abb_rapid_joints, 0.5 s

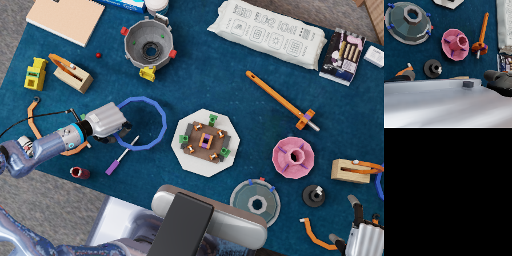R joints 1 -55 2 -107 -92 89 3, 308 -385 234, 39 51 -76, 89 2 46, 99, tips -22 47 137, -29 165 135, -29 84 76, -47 87 73, -63 88 64. L joints -27 -62 -8 -99 97 37 -2, 315 245 81, -36 -40 -84, 83 -55 -10, 10, tips 31 92 130, 36 121 128, 36 85 76, 53 87 71, 71 91 66. Camera 214 -22 1363, 16 6 -99, 35 -94 0
T_ROB_R: MoveAbsJ [1.1,-55.1,1.6,-106.8,-92.1,89.4,2.9], vmax, fine, tool0;
T_ROB_R: g_MoveTo 98.9;
T_ROB_R: Set_thumb [-22.1,47.4,136.9];
T_ROB_R: Set_index [-28.6,164.9,134.6];
T_ROB_R: Set_middle [-29.4,83.5,76.4];
T_ROB_R: Set_ring [-47.2,86.7,73.0];
T_ROB_R: Set_little [-63.5,88.2,64.2];
T_ROB_L: MoveAbsJ [-26.9,-62.2,-8.0,-99.4,97.0,37.0,-1.6], vmax, fine, tool0;
T_ROB_L: g_MoveTo 9.6;
T_ROB_L: Set_thumb [31.3,91.5,129.9];
T_ROB_L: Set_index [36.3,121.4,127.9];
T_ROB_L: Set_middle [35.8,84.7,76.4];
T_ROB_L: Set_ring [52.9,86.8,71.2];
T_ROB_L: Set_little [70.5,91.1,65.6];

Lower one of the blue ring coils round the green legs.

T_ROB_R: g_MoveTo 99.0;
T_ROB_R: Set_thumb [-22.1,47.3,136.9];
T_ROB_L: MoveAbsJ [-37.9,-68.7,-12.9,-123.9,45.1,47.2,48.7], vmax, fine, tool0;
T_ROB_L: g_MoveTo 0.0;
